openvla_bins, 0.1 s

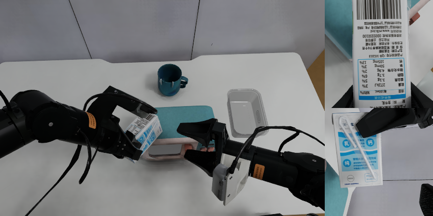R 53 75 491, -88 -19 44, -21 -68 -70, 92. L -75 76 521, 45 31 84, 76 36 -54, 38. Camera 720, 0 -49 -87

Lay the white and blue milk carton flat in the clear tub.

128 128 128 129 128 126 233 129 130 127 128 129 129 70
